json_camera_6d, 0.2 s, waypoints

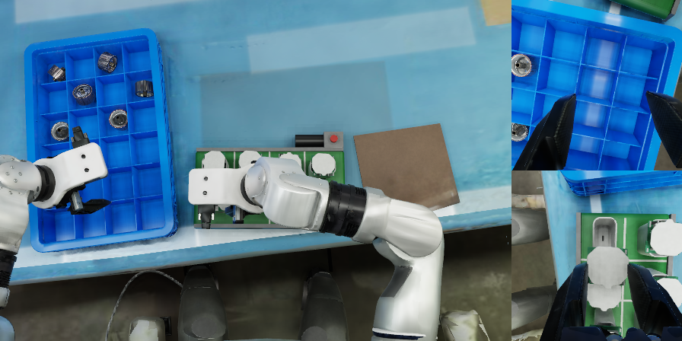R -40 45 755, -38 19 91, -1 -98 20, 33. L -241 21 750, 42 4 91, 34 92 -20, 60. Camera 859, -3 -19 -98
{"right": {"position": [-0.040, 0.045, 0.755], "rotation": [-0.925, -0.071, -0.373, -0.006, -0.980, 0.200], "gripper": 0.033}, "left": {"position": [-0.241, 0.021, 0.750], "rotation": [0.843, -0.387, -0.375, 0.336, 0.921, -0.196], "gripper": 0.060}}

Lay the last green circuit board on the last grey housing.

{"right": {"position": [-0.063, 0.048, 0.761], "rotation": [-0.925, -0.069, -0.375, -0.009, -0.979, 0.202], "gripper": 0.023}, "left": {"position": [-0.241, 0.021, 0.750], "rotation": [0.843, -0.385, -0.376, 0.335, 0.922, -0.194], "gripper": 0.060}}
